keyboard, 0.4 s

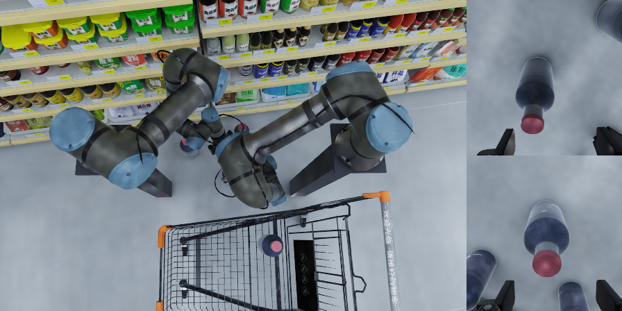R 9 1689 311, -16 97 20, -78 0 -63, 79. L -28 1663 425, 20 94 -26, 78 0 62, 79. Camera 474, 1 97 23, 100 -1 0

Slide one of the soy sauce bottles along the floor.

R> a10 f59 w19 L> x1
